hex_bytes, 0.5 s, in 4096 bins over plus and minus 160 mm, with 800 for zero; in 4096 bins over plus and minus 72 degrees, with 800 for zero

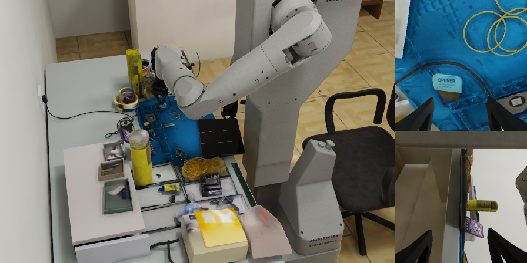R 128 1301 1818, -20 0 -98, 0 -100 0, 59. L -151 1249 1855, -1 100 0, -17 0 -99, 55. Camera 1299, 0 61 79, 100 0 0

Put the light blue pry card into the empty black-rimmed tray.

8008008008008008005788357CC854802803801647
